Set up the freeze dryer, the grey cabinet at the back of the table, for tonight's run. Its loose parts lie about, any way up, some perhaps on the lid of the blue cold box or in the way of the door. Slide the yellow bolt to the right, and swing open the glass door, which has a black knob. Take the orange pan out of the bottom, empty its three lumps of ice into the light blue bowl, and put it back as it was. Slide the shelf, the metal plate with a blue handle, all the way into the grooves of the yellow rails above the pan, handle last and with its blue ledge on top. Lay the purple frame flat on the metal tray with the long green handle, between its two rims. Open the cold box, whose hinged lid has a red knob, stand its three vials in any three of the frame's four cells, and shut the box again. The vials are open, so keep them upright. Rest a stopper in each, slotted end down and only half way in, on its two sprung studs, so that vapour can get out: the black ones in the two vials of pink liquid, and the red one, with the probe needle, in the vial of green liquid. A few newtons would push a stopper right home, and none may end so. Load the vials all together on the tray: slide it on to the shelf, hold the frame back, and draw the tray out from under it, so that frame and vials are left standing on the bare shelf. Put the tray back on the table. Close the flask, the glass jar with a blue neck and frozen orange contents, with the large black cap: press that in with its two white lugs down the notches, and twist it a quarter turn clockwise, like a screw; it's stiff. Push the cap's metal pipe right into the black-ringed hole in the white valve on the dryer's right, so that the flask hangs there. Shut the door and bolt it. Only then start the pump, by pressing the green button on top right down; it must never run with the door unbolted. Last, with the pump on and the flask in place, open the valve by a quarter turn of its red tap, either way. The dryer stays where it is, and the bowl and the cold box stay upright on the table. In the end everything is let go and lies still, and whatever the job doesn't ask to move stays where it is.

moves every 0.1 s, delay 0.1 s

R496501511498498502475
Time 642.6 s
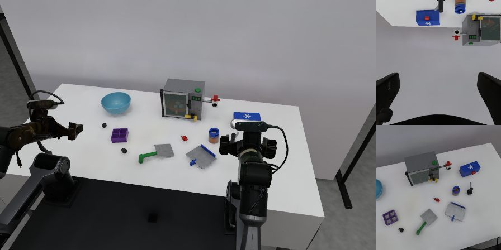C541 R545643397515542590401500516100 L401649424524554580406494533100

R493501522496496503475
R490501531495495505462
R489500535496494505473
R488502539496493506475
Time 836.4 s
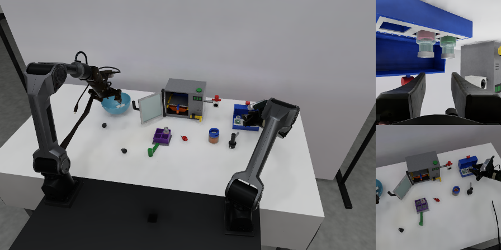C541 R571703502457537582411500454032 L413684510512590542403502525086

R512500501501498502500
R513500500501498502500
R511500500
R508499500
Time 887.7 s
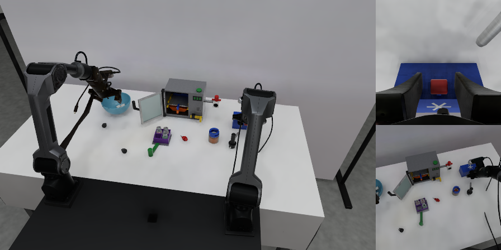C541 R571712495510589545402502518040 L413684510512590542403502525086

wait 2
R499490495 L494510497497498501494
R498482490 L488521494493495501494
R498480488 L482533490489493502488
R498483487 L478540487486491503488
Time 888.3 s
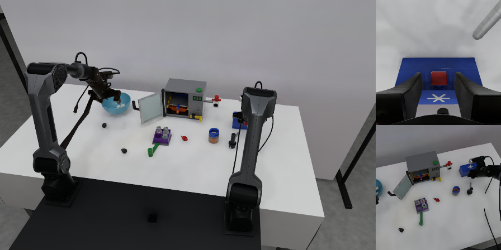C541 R571707494510588547402502518040 L411688510511591539402502521077

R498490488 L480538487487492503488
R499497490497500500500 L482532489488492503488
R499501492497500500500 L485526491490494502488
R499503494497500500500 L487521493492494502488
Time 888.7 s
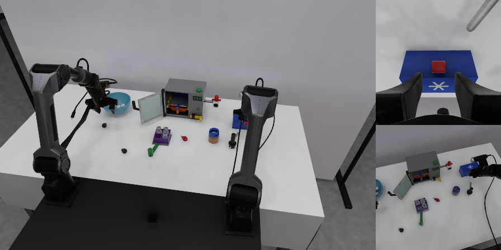C541 R571703492510588547402502518040 L405700506505596527401502513058

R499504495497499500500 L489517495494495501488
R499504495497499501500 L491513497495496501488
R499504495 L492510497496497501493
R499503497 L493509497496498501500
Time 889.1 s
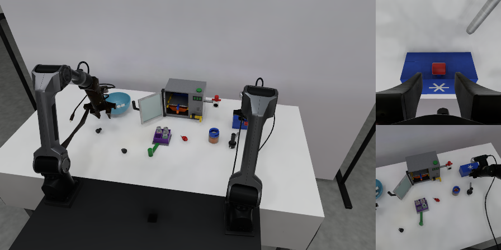C541 R571703491510588546402502518040 L403704505504597522400502509043

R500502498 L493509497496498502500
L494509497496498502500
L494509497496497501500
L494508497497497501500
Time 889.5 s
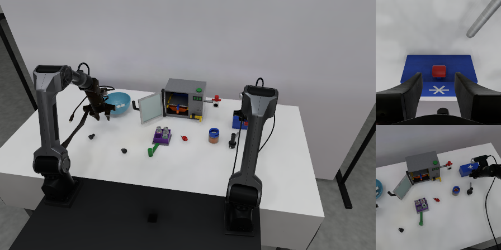C541 R571704491510589545402502517040 L402707504502598520400501507043

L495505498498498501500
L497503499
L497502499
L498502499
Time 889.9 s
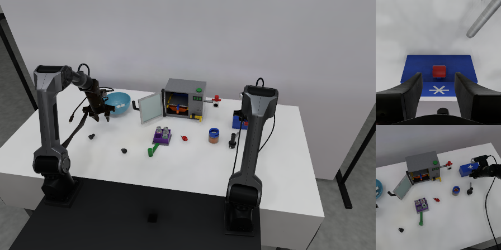C541 R571704491509589545402502518040 L401708504502598519400501505043

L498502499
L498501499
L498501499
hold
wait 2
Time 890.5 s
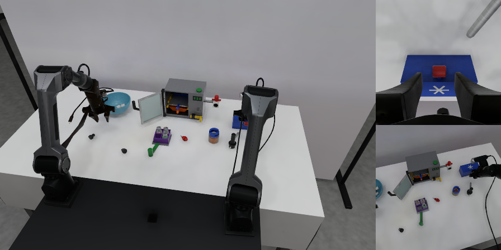C541 R571704491509589545402502518040 L400708503501598518400500505043

hold
L496500493500506498500
L492500486500512496500
L489500480501517495495
L490498480503518494495
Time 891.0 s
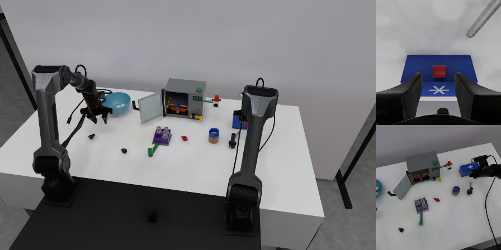C541 R571704491509589545402502518040 L397709499506599515401503514041

L491496482506517495495
L490496483507517496500
L490497483508516498500
L489497483509515499500
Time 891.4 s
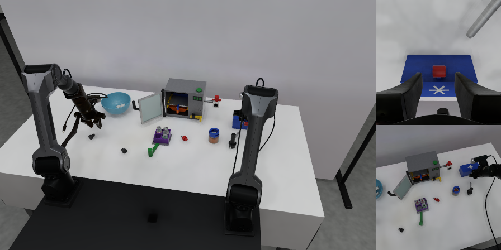C541 R571704491509589545402502518040 L394709492514598517406508532036

L493496489507510500500
L493496491507509501500
L493496492507507501500
L493497491507508501500
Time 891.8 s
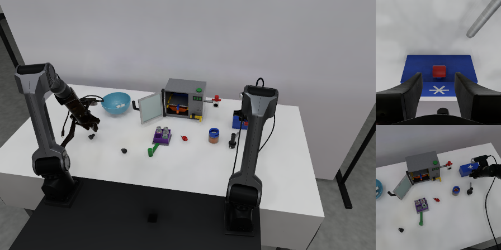C541 R571704491509589545402502518040 L392709487517596521410507544036

L494498493505506501500
L495497495505505502500
L495497495505504502500
L494498494505504502500
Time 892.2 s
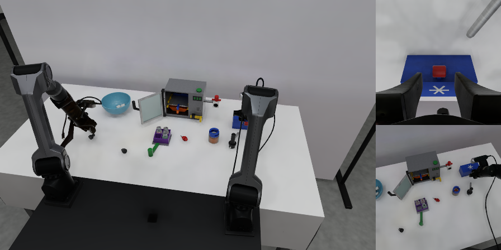C541 R571704491509589545402502518040 L390708485518596523414504550036

L494498493504504503500
L494498493504504503500
L496498495504503502500
L497498498503501501500
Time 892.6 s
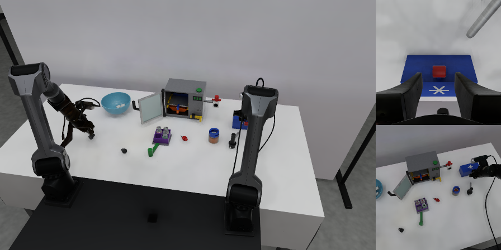C541 R571704490509589545402502518040 L389708482518595525416501554036

L498497500
L498497500
L498498500
L499498500
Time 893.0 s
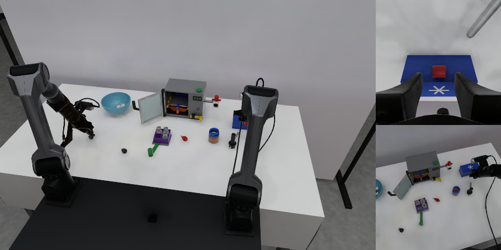C541 R571704490509589545402502518040 L389708482518595526417501555036

hold
hold
hold
hold
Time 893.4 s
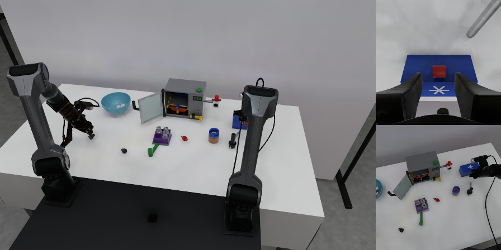C541 R571704490509589545402502518040 L388708482517595527416500554036

hold
L501508501
L502515502
L502519503
L502520501
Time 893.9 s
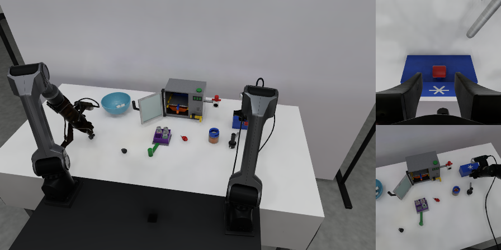C541 R571704490509589545402502518040 L388710483517594528416499554036

L503517500
L504515500
L504514500
L504511499
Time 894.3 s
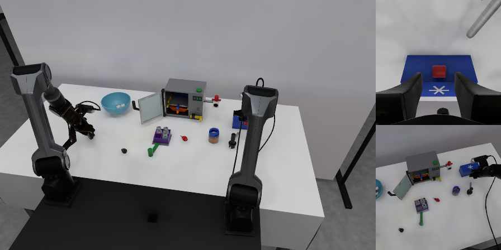C541 R571704490509589545402502518040 L388714484516595528415499553036

L504510500
L504511500
L504511500
L503508500
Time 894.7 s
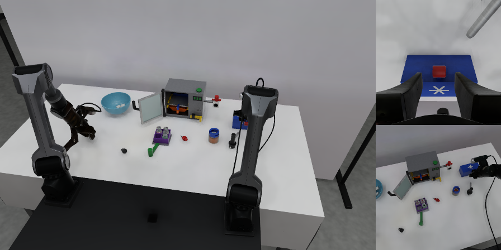C541 R571704490509589545402502518040 L389717484516595528415499553036

L503505500
L503504500
L503504500
L503504500
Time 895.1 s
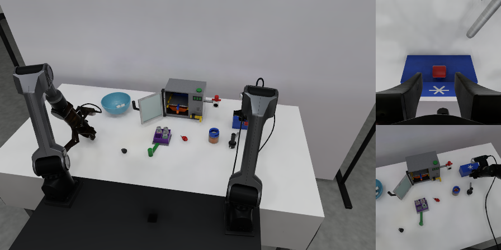C541 R571704490509589545402502518040 L389717484516595528415499553036

L502503500
L501501501500501500495
L500500502500501500495
L500500501500501500491
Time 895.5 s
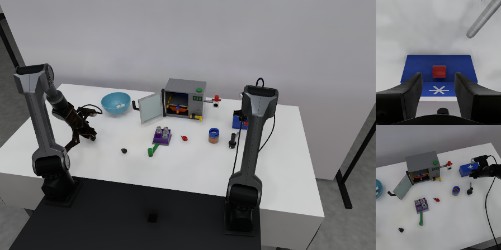C541 R571704490509589545402502518040 L389718484517595527416499554032

L500500501500500500491
L500500500500500500491
L500500500500501501491
L500500499500501500491
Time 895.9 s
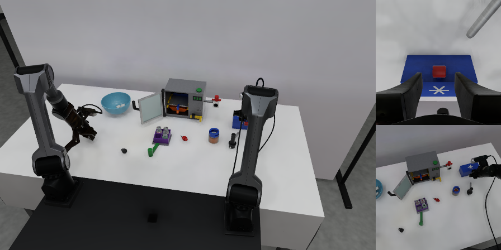C541 R571704490509589545402502518040 L389718484517595527416499554022

L500500500500500500491
L500500499500500500495
L500500500500499500495
L500500500500500500495
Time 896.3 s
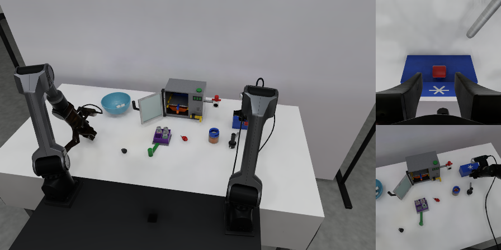C541 R571704490509589545402502518040 L389718484516595527416499555021

L500500499500500500505
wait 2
L502488499499499499500
L504477498499498498500
L512474496497492493500
L521477494496488489500
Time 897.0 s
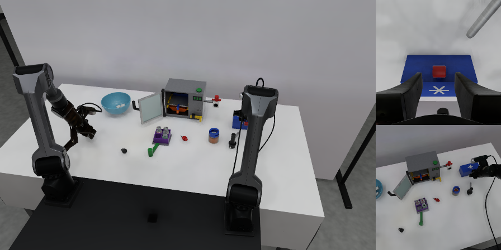C541 R571704490509589545402502518040 L389714484517595527414500552021

L527484491494485485500
L530488490492484484500
L531490488491483483500
L532490488491482483500
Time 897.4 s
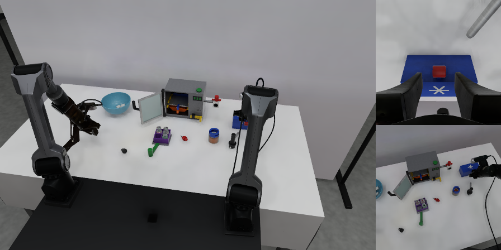C541 R571704490509589545402502518040 L397710482526593525408516536021

L531489489490482483500
L531489489490483483500
L531489489489483483500
L531489489489483484500
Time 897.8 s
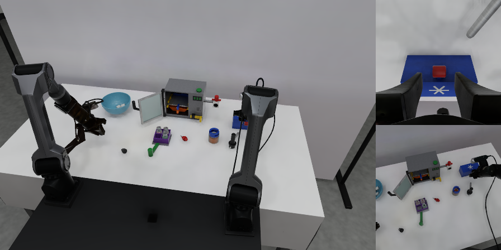C541 R571704490509589545402502518040 L405707480537590522407534515021

L531489489488483484500
L531489488487484484500
L531489488487484484500
L531489488486485484500
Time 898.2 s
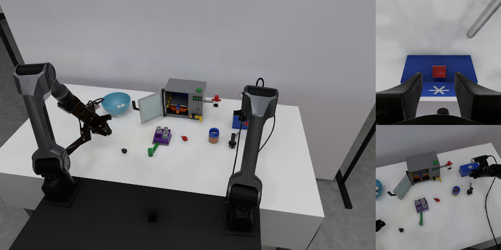C541 R571704490509589545402502518040 L414705478547586519413549493021

L532488489486485484500
L532488489485485484500
L531488489485486484500
L531488488484486484500
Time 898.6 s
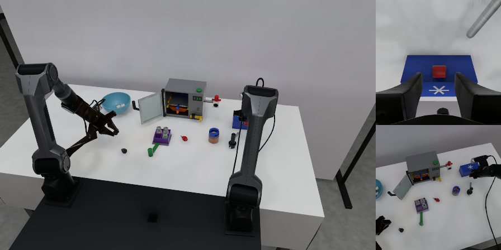C541 R571704490509589545402502518040 L422703476557581516425559471021

L531489487483487485500
L531490487482487485500
L531491487481487485500
L531491487481488485500
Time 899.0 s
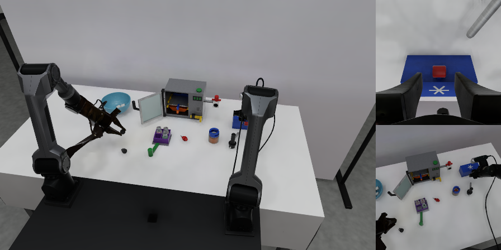C541 R571704490509589545402502518040 L431700473566574513440563450021

L522493490486492489500
L520493490487493491500
L519494491488494492500
L519494491488494491500
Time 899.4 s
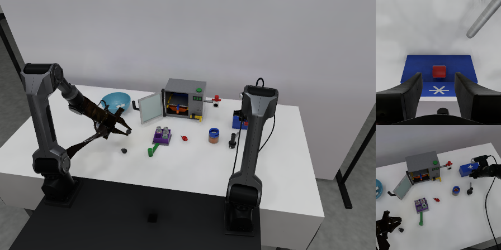C541 R571704490509589545402502518040 L437699471572569510451560437021

L515494493490496493500
L513494494492496493500
L512495494492497494500
L513495495492497494500
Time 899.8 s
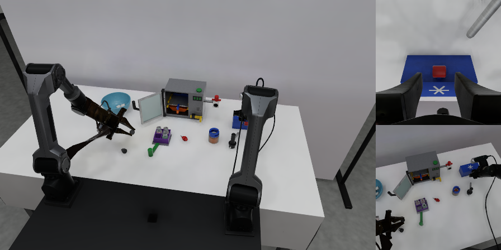C541 R571704490509589545402502518040 L440698470575565508458557429021

L513494494492497494500
L513494495493497494500
L511494496494498494500
L508495497495499496500
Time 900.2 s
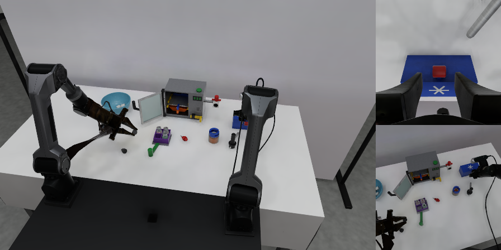C541 R571704490509589545402502518040 L443698469577563507463554424021

L506496497497500497500
L505496498498500497500
L504496498
L504496498
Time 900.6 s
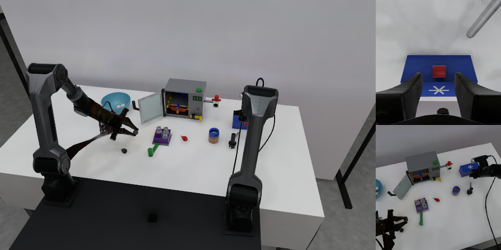C541 R571704490509589545402502518040 L444698469578562506465552422021

L504496498
L503497499
L502498500
hold
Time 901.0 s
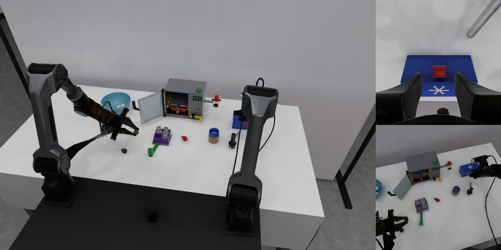C541 R571704490509589545402502518040 L445697468579561505465552422021

hold
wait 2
L501495486496499499500
L503490471493497498500
L503490472493498498500
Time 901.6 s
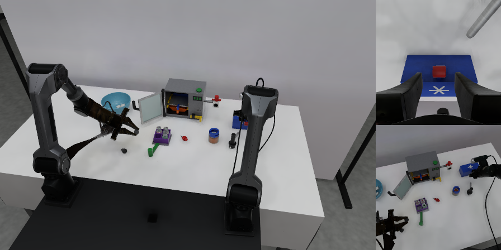C541 R571704490509589545402502518040 L445696466580560504466550421021

L507488470490497496500
L510486470488495495500
L520490485484493492500
L528495504481492491500
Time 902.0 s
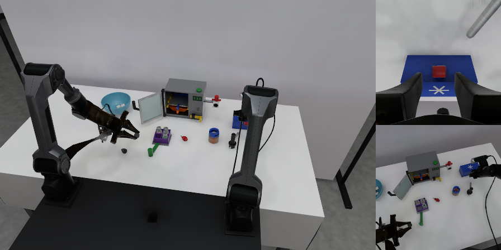C541 R571704490509589545402502518040 L449693457583556501472542413021

L530500522483492491500
L529504532485492492500
L527505534487492492500
L520504525490494494500
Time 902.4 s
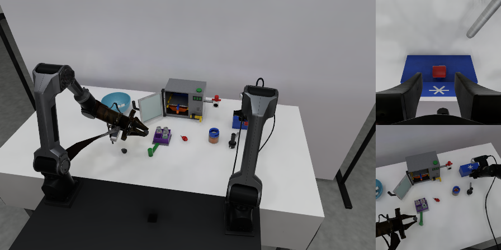C541 R571704490509589545402502518041 L458694466588548500484528405021

L520504525491495494500
L521505528491495493500
L525505533491495492500
L519504526492496494500
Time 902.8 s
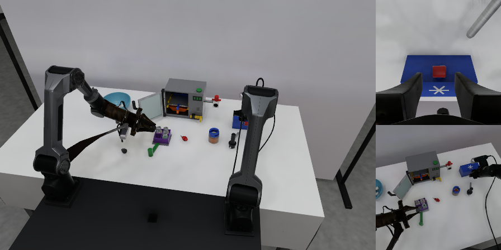C541 R571704490509589545402502518041 L465697476591541501492520402021

L518503522493496494500
L516503520494497495500
L516502519495497495500
L513502517495497495500
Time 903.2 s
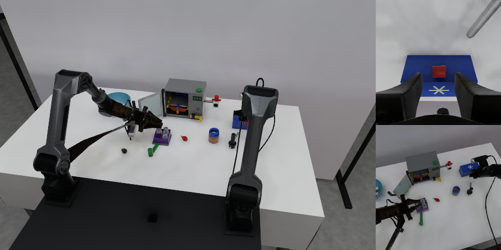C541 R571704490509589545402502518041 L470699483593536502496514401021

L511501514496498496500
L507500509497499497500
L505502505
L504504503498499498500
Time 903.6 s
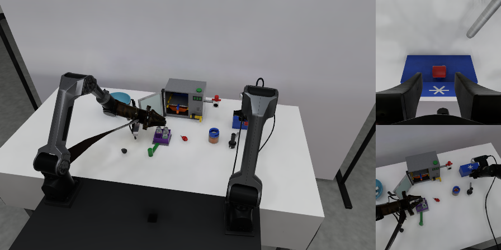C541 R571704490509589545402502518041 L473700487594533502499511401021

L503506503
L503506504
L503506504
L503505504
